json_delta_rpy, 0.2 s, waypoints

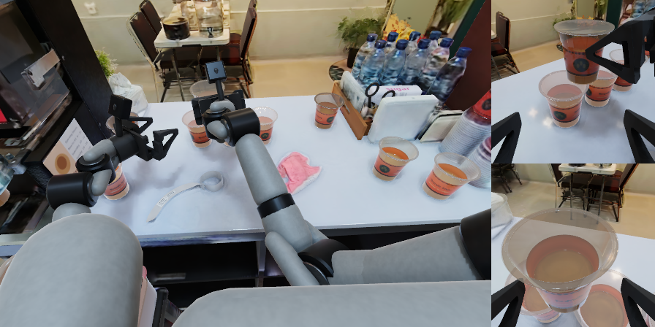R 650 137 171, 90 28 -32, 30 -95 0, 85. L 560 268 161, 81 -56 -15, -57 -82 0, 89. Base. Camera 65 60 530, 70 0 -72, -2 -100 -2

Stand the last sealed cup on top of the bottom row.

{"right": {"position": {"x": -12.8, "y": -22.7, "z": -0.7}, "rotation": {"roll": -0.1, "pitch": 0.1, "yaw": -1.1}, "grip": 0.95}, "left": {"position": {"x": 0.2, "y": 0.0, "z": 0.0}}, "base": {"forward": -0.1, "left": 0.0, "turn_left": 0.0}}
